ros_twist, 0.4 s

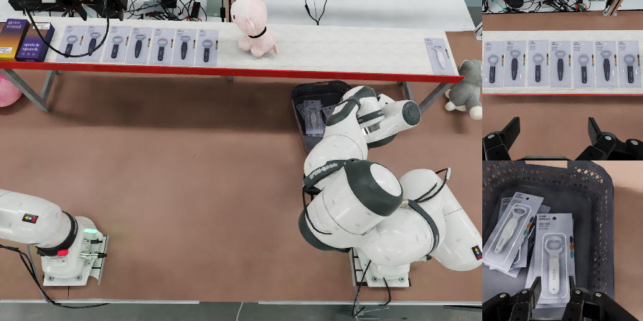R 417 -460 63, 40 13 -91, 32 -95 0, 40. L 461 310 520, 24 0 -97, -2 -100 0, 88. Camera -165 -25 1075, 40 -2 -92, 0 -100 2

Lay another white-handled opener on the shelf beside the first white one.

right_twist: {linear: {x: -0.002, y: 0.001, z: 0.000}, angular: {x: -0.01, y: 0.00, z: 0.00}}
right_gripper: {position: 0.040}
left_twist: {linear: {x: 0.000, y: 0.000, z: 0.000}, angular: {x: 0.00, y: 0.00, z: 0.00}}
left_gripper: {position: 0.089}
